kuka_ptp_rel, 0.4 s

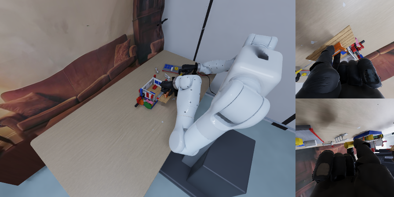R joints -94 -41 74 -55 -57 -48 -47, 403 -368 64, 14 88 -46, -97 2 -25, 14, tips 12 -136 186, 8 -159 187, -6 -136 119, 4 -135 105, 26 -135 103. L joints 72 -70 -33 -124 100 25 -79, 340 0 165, -11 -27 -96, 99 2 -12, 13, tips 22 141 187, 21 165 184, -2 143 106, 14 142 90, 40 133 86. Camera 75 610 843, 39 -54 -75, -81 -59 0

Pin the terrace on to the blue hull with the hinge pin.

R: PTP_REL {A1 6.52, A2 -1.27, A3 -5.34, A4 4.90, A5 -1.17, A6 -0.81, A7 -1.88}
R: GRIP(0.0)
L: PTP_REL {A1 2.88, A2 -7.01, A3 1.58, A4 9.06, A5 3.59, A6 0.61, A7 4.35}
L: GRIP(0.0)
